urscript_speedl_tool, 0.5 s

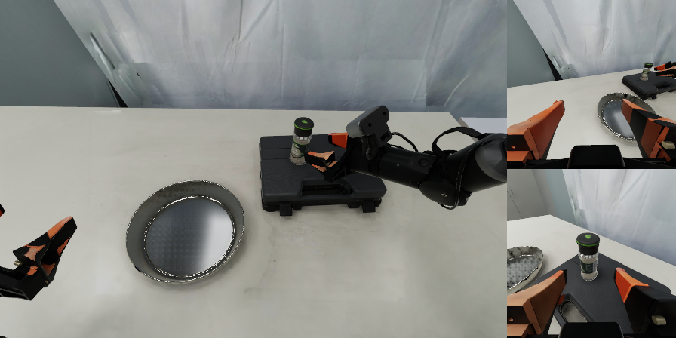R 144 358 403, -64 35 68, 73 0 68, 80. L -289 275 176, 19 20 96, 98 6 -20, 100. Camera 485, 0 72 69, 100 1 0

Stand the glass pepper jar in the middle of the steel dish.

speedl(in_tool([-0.001, -0.003, 0.078, -0.01, 0.01, 0.02]), a=5) # right
rq_move(88) # right
speedl(in_tool([0.000, 0.000, 0.000, 0.00, 0.00, 0.00]), a=5) # left
rq_move(0) # left
